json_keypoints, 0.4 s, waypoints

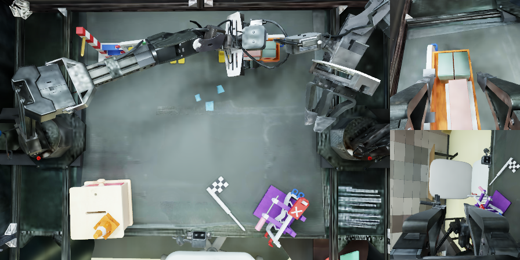R 33 -218 360, -86 37 -34, 38 5 -92, 26. L 239 -166 145, 8 -82 -56, -99 -2 -11, 56. Camera 8 -8 853, 2 3 -100, 0 -100 -3
{"right": {"points": [136.3, -263.1, 400.5, 23.9, -219.4, 381.1, 41.4, -216.9, 339.1]}, "left": {"points": [230.2, -66.9, 212.6, 201.7, -166.2, 140.7, 276.9, -164.9, 148.9]}}

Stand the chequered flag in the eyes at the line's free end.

{"right": {"points": [121.9, -224.5, 380.0, 8.2, -196.5, 345.3, 30.8, -189.9, 306.3]}, "left": {"points": [240.0, -14.1, 264.7, 212.9, -117.1, 197.2, 289.1, -114.9, 207.2]}}
